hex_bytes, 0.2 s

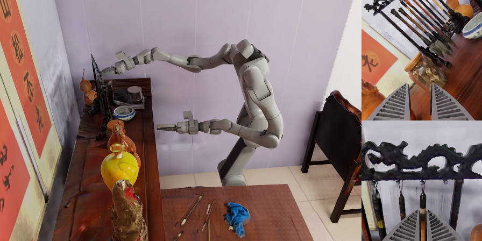R -528 919 1871, -92 26 -29, -30 0 95, 8. L -131 1104 1541, -99 8 9, 12 76 64, 36. Camera 1486, 0 56 83, 100 0 0

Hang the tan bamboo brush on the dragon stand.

808804818800800800FFF800800800800800800B27
